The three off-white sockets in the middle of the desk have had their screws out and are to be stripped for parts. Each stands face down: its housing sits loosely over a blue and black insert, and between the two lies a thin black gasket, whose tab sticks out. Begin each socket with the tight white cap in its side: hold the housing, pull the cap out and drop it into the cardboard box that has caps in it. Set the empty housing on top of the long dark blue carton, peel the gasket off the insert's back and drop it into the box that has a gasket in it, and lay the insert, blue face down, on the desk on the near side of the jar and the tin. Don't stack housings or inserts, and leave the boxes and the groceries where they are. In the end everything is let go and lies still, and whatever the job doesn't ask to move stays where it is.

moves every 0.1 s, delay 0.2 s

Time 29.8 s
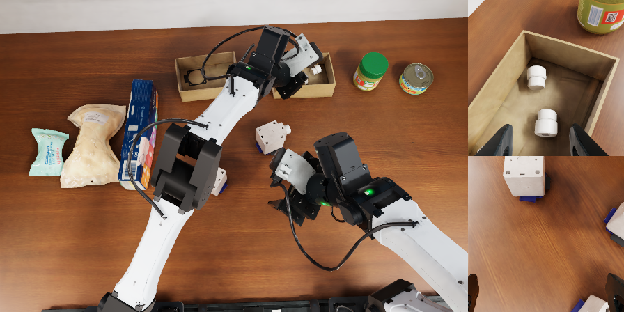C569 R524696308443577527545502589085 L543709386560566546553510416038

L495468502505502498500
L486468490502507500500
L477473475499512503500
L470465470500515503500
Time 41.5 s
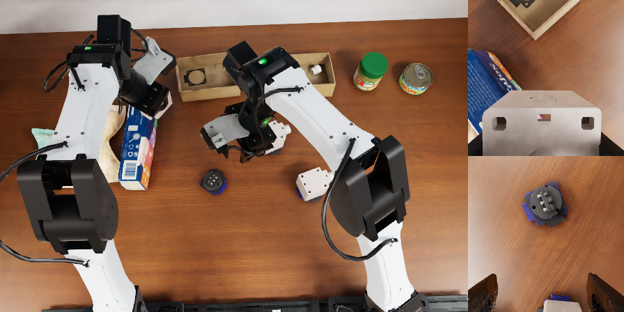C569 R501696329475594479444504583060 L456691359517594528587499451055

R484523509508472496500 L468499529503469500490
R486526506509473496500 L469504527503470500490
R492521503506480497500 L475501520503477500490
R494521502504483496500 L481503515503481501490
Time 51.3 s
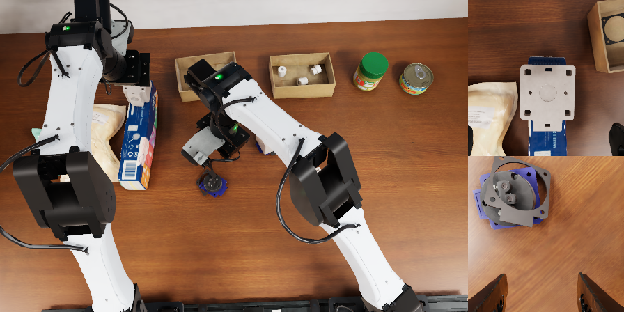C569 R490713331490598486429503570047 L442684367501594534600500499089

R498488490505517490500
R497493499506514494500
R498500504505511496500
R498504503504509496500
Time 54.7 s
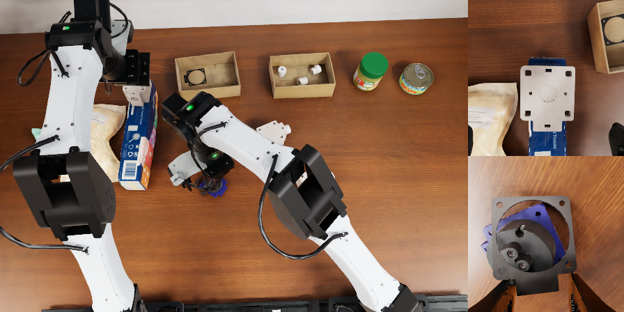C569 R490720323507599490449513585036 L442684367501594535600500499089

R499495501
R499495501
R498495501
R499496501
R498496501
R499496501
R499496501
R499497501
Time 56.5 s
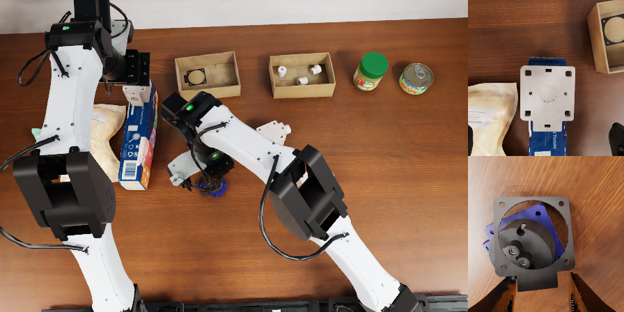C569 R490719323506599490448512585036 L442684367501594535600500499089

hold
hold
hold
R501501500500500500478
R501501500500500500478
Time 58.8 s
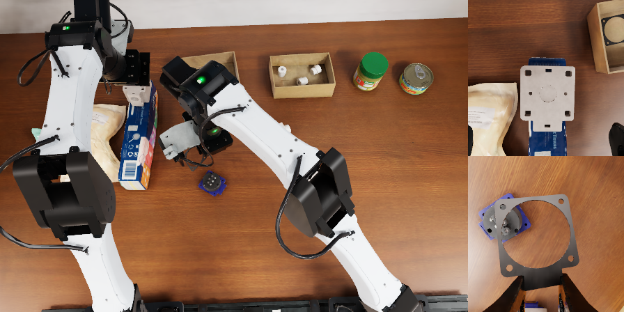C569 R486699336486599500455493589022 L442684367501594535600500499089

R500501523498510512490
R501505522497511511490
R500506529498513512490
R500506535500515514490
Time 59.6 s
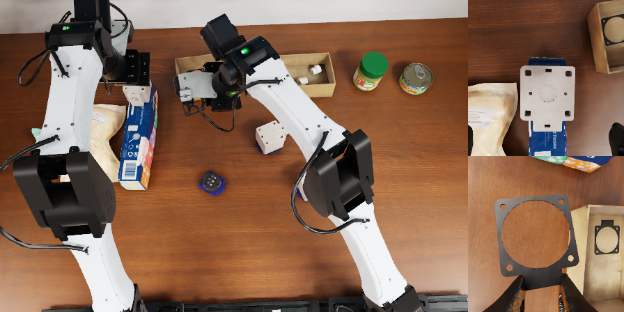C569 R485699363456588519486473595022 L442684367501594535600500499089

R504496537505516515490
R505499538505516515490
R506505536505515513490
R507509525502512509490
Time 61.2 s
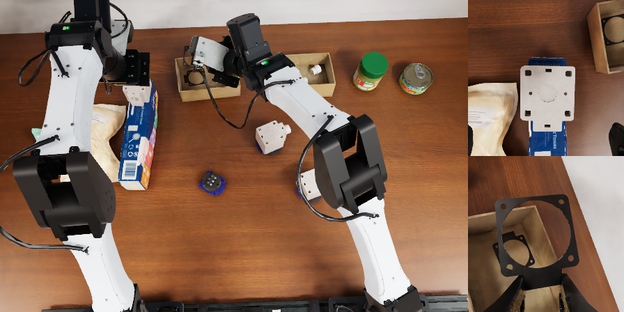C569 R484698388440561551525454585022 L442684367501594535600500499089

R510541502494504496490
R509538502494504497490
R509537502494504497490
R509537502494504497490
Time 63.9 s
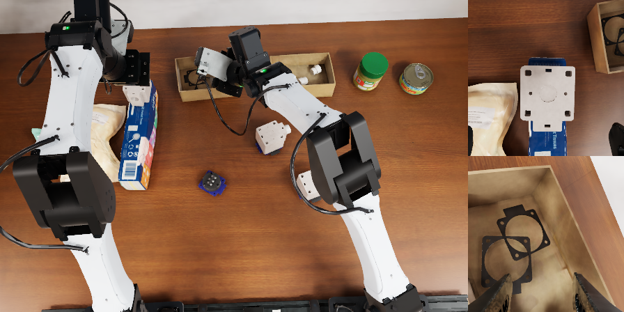C569 R486709389444566550527458586041 L442684367501594535600500499089

R500463468495509498500
R498467460495510497500
R498477456493511497500
R500488469495509498500
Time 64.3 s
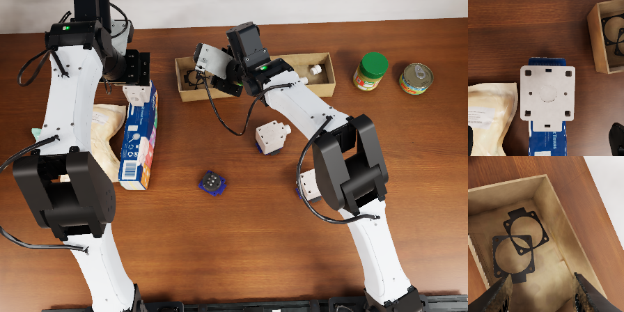C569 R487701381449570550531461586041 L442684367501594535600500499089

R504494471493511497534
R507496466491513496534
R506494460491514496515
R501488458492514498500
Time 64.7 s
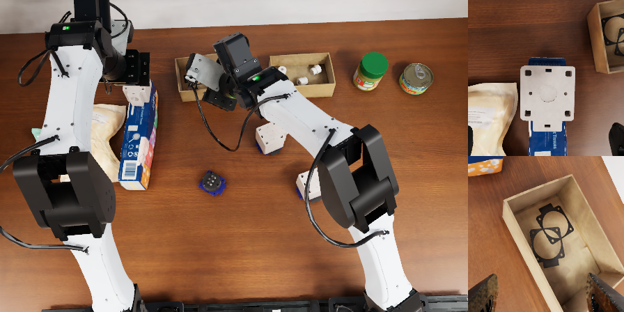C569 R488701369458577547537468587075 L442684367501594535600500499089

R502487457491515498500
R504489460491515498500
R504491461491515498500
R504492460490516499500
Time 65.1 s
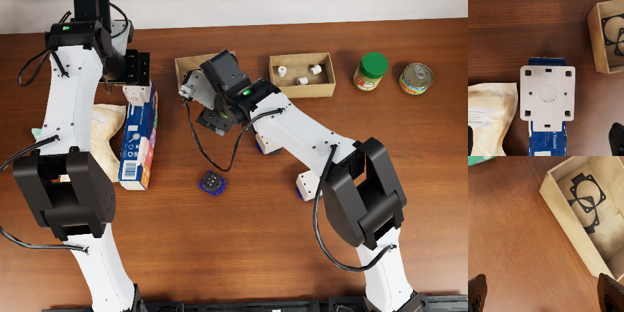C569 R488700355467585542546476586075 L442684367501594535600500499089

R504493461490515499500
R503493460491515500500
R503493459491515500500
R504493457490515500500
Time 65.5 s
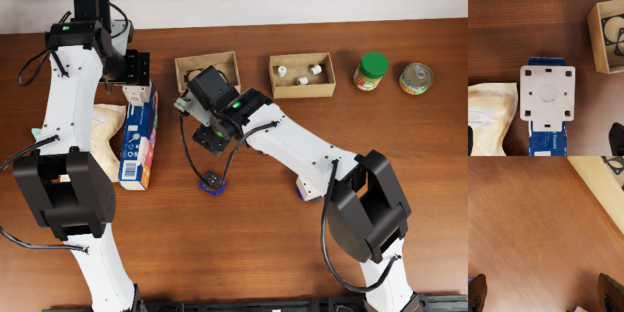C569 R489699341476591534556484581075 L442684367501594535600500499089

R503496457490515500500
R503500457490515501500
R503503458491514501500
R502502470494511501500
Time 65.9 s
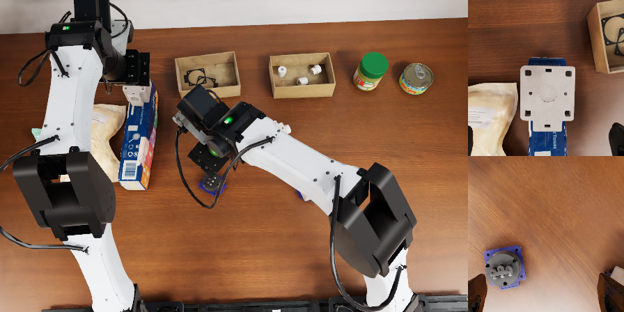C569 R490699327482595525566492575075 L442684367501594535600500499089

R501508479494509501500
R501513485494508501500
R501517485494507501500
R499518486495505501500
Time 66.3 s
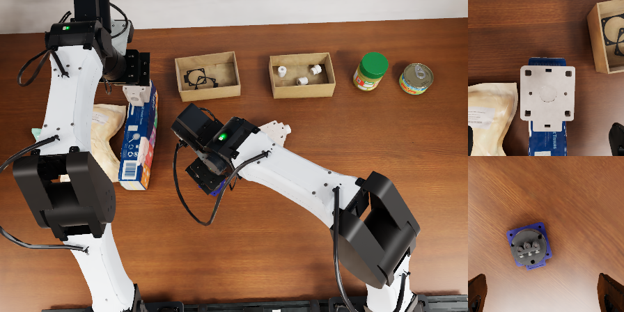C569 R491702320486597521573496568075 L442684367501594535600500499089

R498515488495503501500
R498515490496502500500
R498515493
R499518493
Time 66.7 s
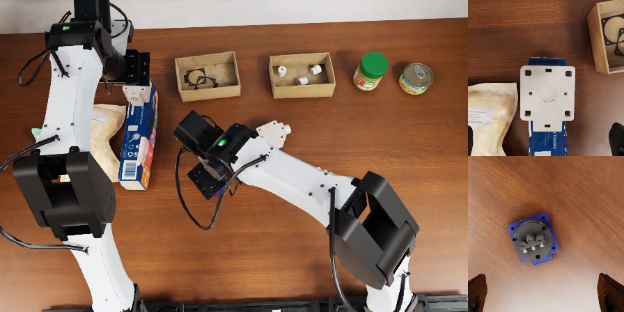C569 R491705318485597519576499565075 L442684367501594535600500499089

R499519493
R500521493497499499500
R500522493497499498500
R501520492497499498500
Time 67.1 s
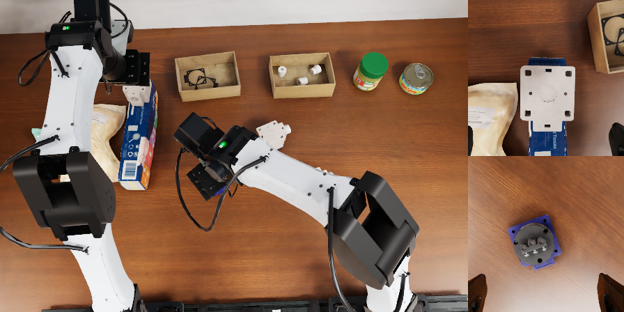C569 R490707318484597520577500564075 L442684367501594535600500499089

R500517493497499498500
R500515493497499498500
R500514493497499498500
R500514493497499498500
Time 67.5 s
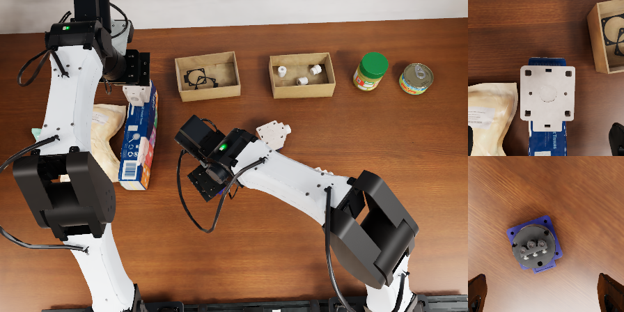C569 R490708318484597520577500564075 L442684367501594535600500499089

R500514493497499498500
R500512494497499498500
R500507496
R500502499
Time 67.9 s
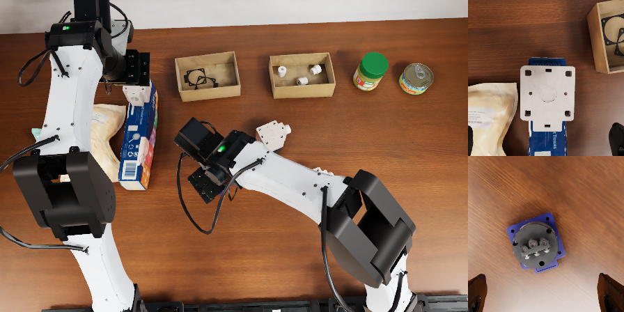C569 R491711316486597518576499564075 L442684367501594535600500499089

hold
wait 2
R497507501
R494513502
R493518503
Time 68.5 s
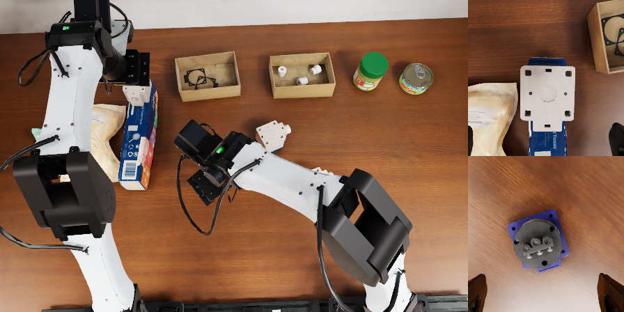C569 R490712316486597517576500565075 L442684367501594535600500499089

R494517503
R495512503
R496509503
R497507503
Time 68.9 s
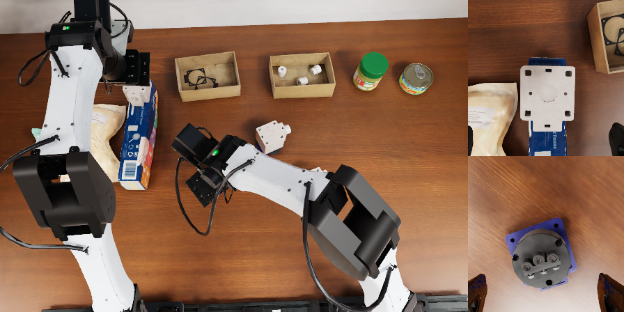C569 R489718317486598517576500565075 L442684367501594535600500499089

R497507503
R498506503
R498507503
R498507503
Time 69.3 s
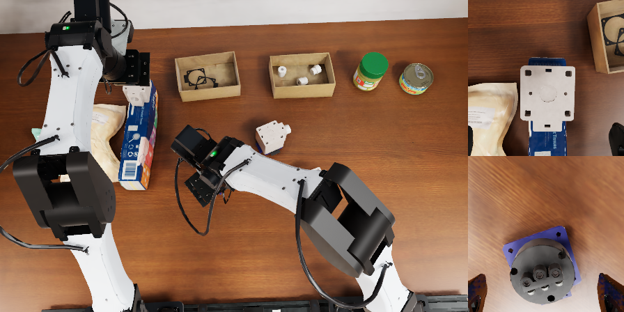C569 R488721318486598517576500565075 L442684367501594535600500499089

R498504503
R499502502
R499500502
R499499502
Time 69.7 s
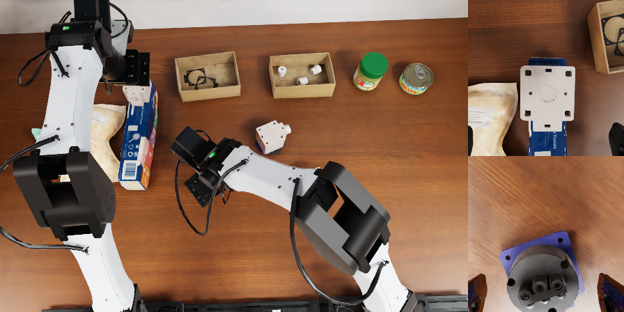C569 R488723318486598517576500565075 L442684367501594535600500499089

R499499502
R499499502
R499499502
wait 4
R499499502
R499499501
R499499501500500501460
R499499501500500501460
R500499501500500500477
R500499501500500500488
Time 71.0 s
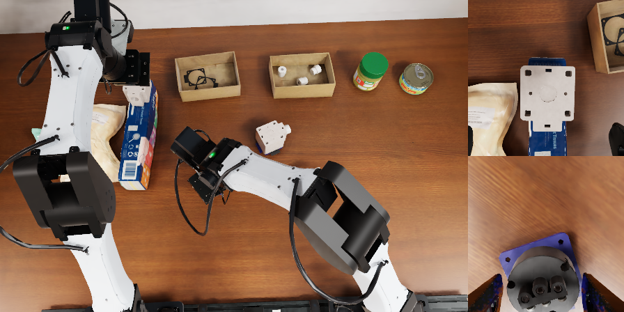C569 R487723318486598517576500565042 L442684367501594535600500499089

R500499501500499500489
R500499501500499500489
R495486504503499503490
R491473508505500505490
R494458509504499505490
R498445509504499505490
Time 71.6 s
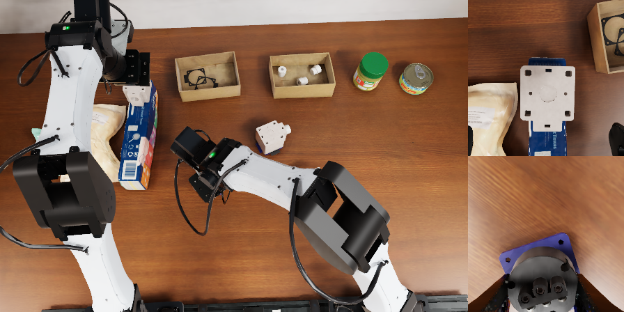C569 R487722318485597517576500565042 L442684367501594535600500498089

R510434510504498505490
R519425515505497506490
R529437519505497505490
R534452520505497505490
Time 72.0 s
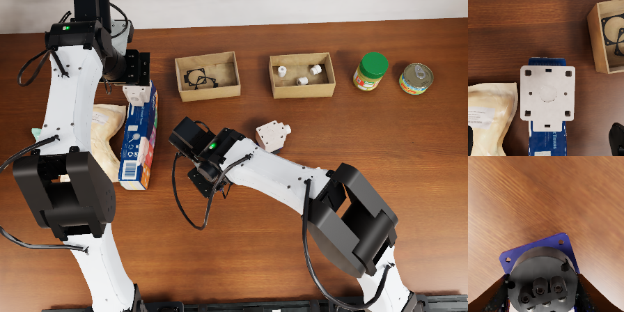C569 R490710319486598515576501565042 L442684367501594535600500498089

R538467515504496503490
R541480510502495501490
R544488507501494500490
R545492506500494500490
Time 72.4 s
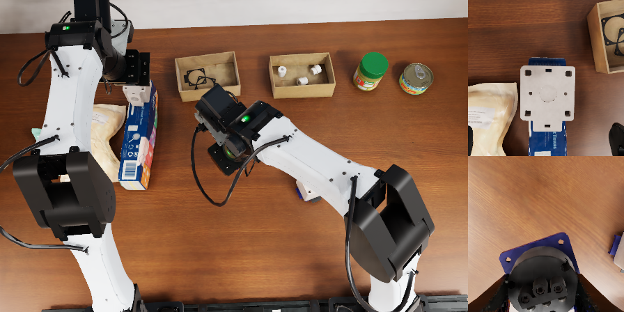C569 R501699328482596519576501565042 L442684367501594535600500498089

R531492502500495501490
R530490503501495501490
R534490504502495501490
R540491505502494501490
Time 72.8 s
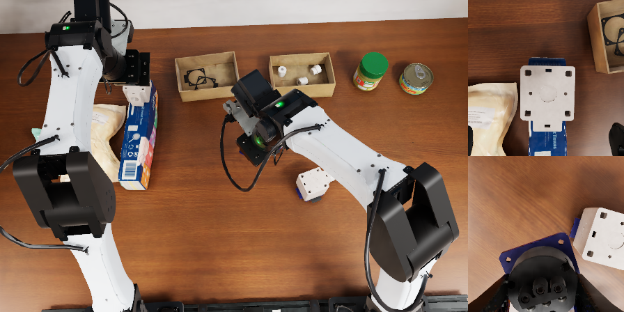C569 R513700331483597517575502566042 L442684367501594535600500498089

R531491504502495501490
R529491504502495501490
R532492504502495501490
R538492505501494502490
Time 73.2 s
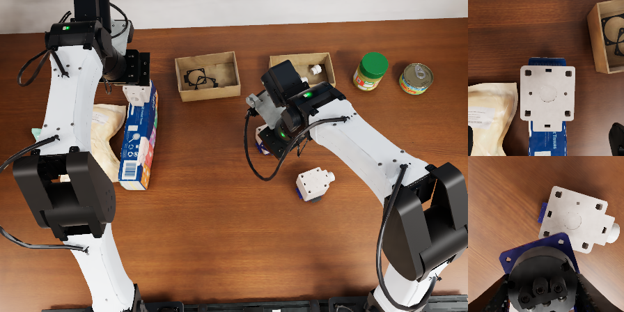C569 R524700335483597517574502567042 L442684367501594535600500498089

R530491503502495501490
R528491501502494501490
R531492500501494501490
R538492503501494501490
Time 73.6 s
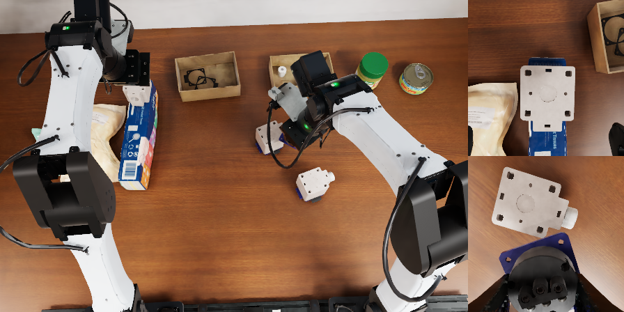C569 R535700339482597517573502568042 L442684367501594535600500498089

R530492501501496501490
R528492502501495501490
R529493503501494501490
R535493507502494501490
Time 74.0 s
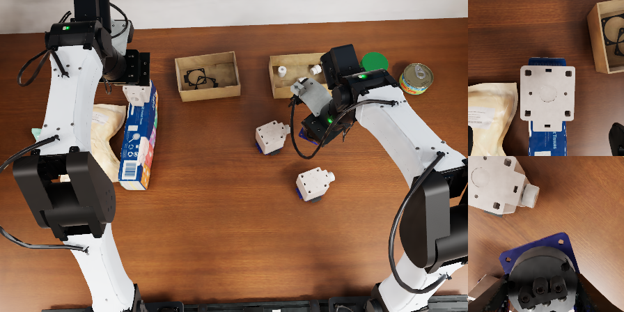C569 R546700342482597516572502569042 L442684367501594535600500498089

R527492508502495501490
R525494509502494501490
R528497510501494501490
R535499511500494501490
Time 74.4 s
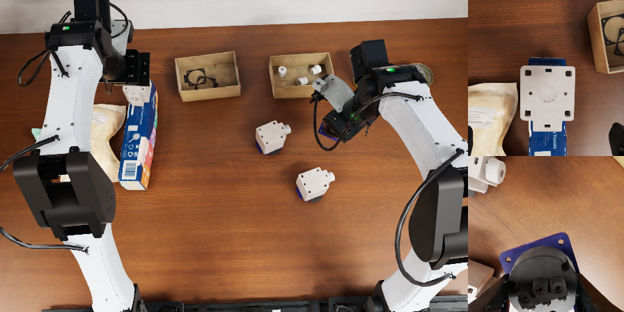C569 R557698345481597516571502570042 L442684367501594535600500498089

R527498508500495500490
R526498508501495500490
R528497509501495501490
R534498512500494501490
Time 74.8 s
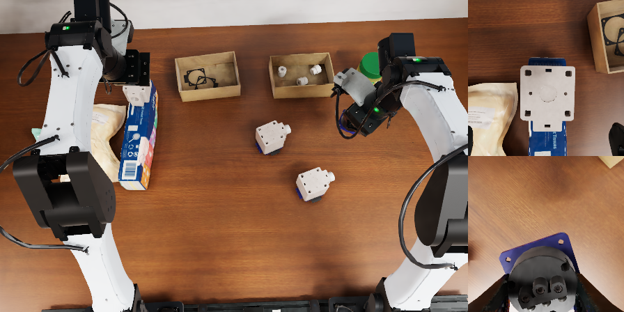C569 R568699348482597515570502572042 L442684367501594535600500498089

R527499508500496501490
R526499509501495500490
R529498509501495501490
R534498513501494501490
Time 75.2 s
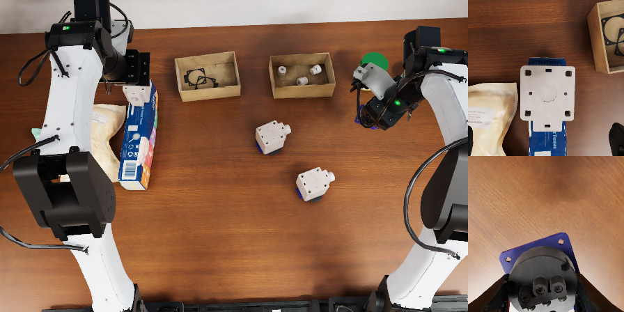C569 R579699351481597514569503572042 L442684367501594535600500498089

R527499508501496501490
R527499508501495501490
R529498509501495501490
R534499513501495501490
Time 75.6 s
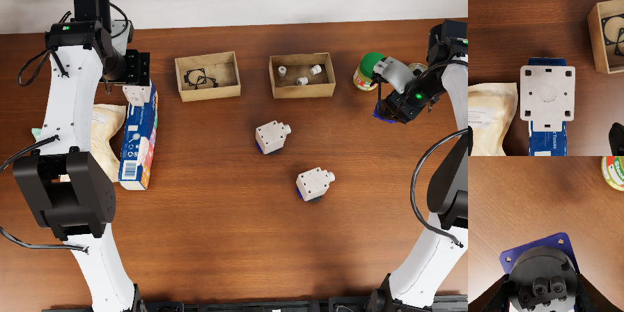C569 R590700355481597514568502574042 L442684367501594535600500498089

R527500508501496501490
R526504507501496501490
R527507508501496501490
R532510512501495501490
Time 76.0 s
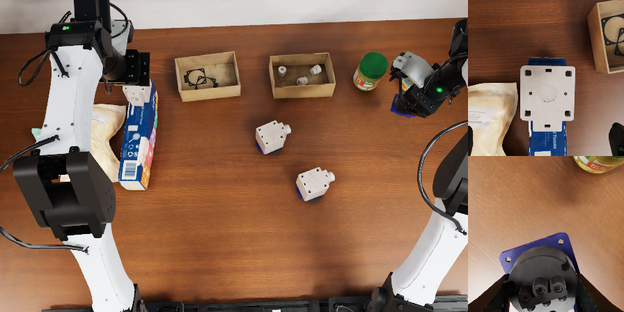C569 R601700359481597514566502575042 L442684367501594535600500498089

R530522508500496501490
R524529506500496501490
R514531503499496501490
R507519504501496501490
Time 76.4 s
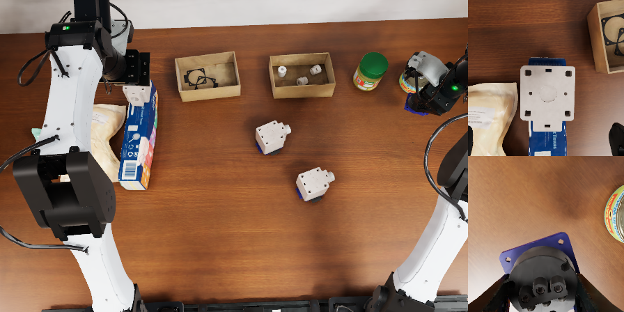C569 R611707362481597513565503576042 L442684367501594535600500498089

R503515502501497501490
R502513501
R500517499
R498521494498499502490
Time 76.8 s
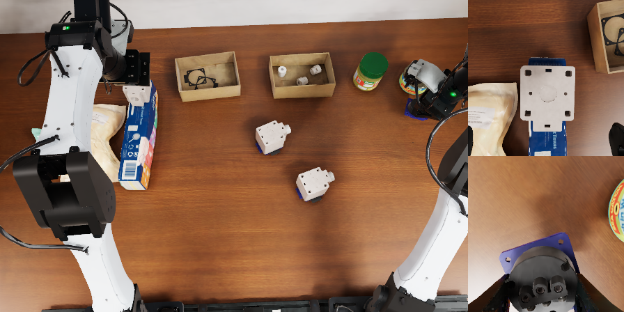C569 R613713365482597514563500578042 L442684367501594535600500498089

R497521492497499502490
R497518492497499502490
R497516493498499502490
R497517493498499502490
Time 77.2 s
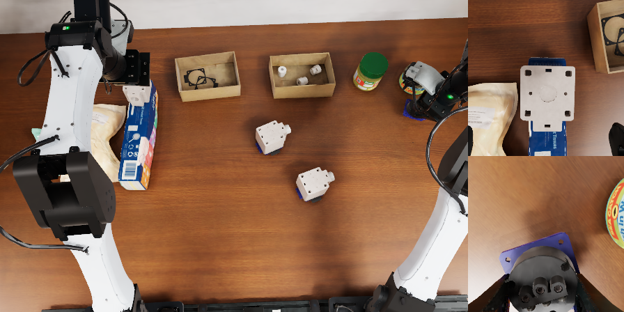C569 R613717365482597515563500578042 L442684367501594535600500498089

R497517492497499502490
R497516492497499502490
R497513493498499502490
R497511493498499502490
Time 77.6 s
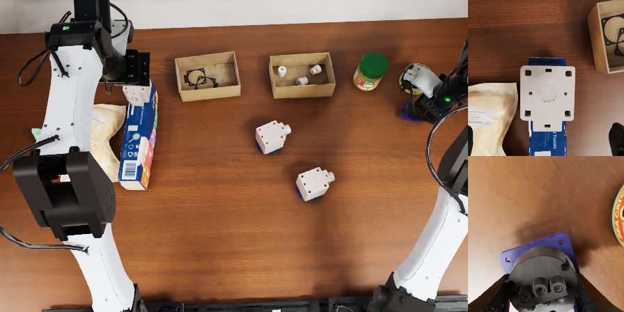C569 R613720365482597515563500578042 L442684367501594535600500498089

R497508493498499502490
R497507493498499502490
R497507493498499502490
R497507493498499502490
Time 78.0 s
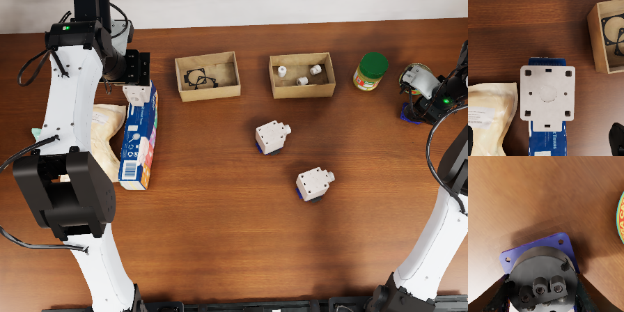C569 R613720365482597515563500578042 L442684367501594535600500498089

R498505495
R499503497
R500501498
hold
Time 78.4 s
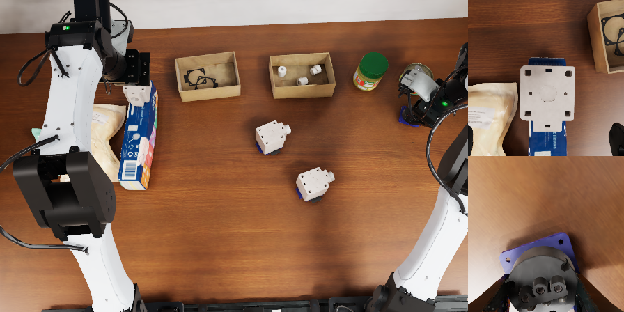C569 R612722363480597513562502579042 L442684367501594535600500498089

hold
hold
hold
R500500499499500500529
R500500499499500500529
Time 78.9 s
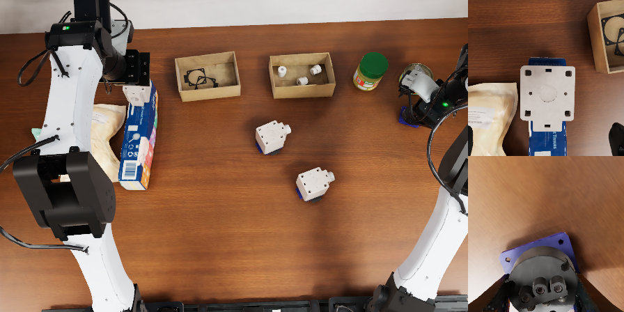C569 R612722363480597513562502579042 L442684367501594535600500498089

R500500500500500500517
hold
hold
hold
